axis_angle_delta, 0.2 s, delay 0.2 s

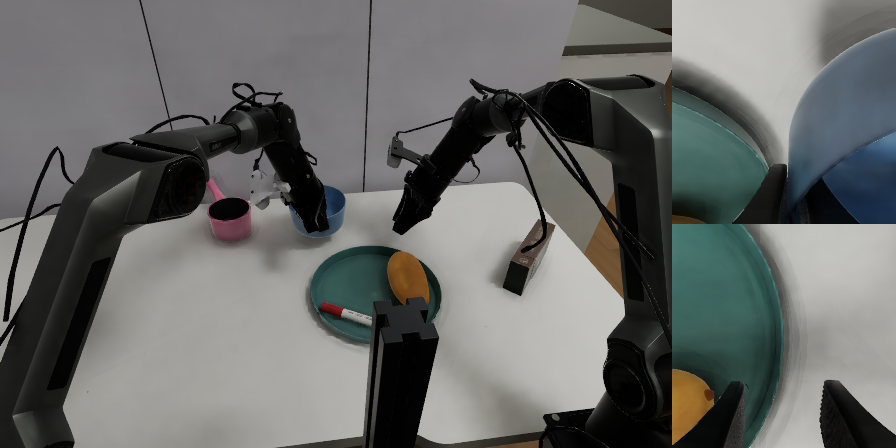R 425 -162 74, -2 50 -86, 94 -28 -18, 33. L 442 -16 76, 7 -34 -94, 100 -3 9, 4. Camera -194 54 563, 79 -12 -61, -15 -99 0

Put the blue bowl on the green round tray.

right position: 0.1 0.0 0.4; rotation: 0.99 -0.15 -0.04 0.5; gripper: 3.2
left position: -0.1 0.0 0.9; rotation: -0.25 0.84 0.48 0.2; gripper: 0.0
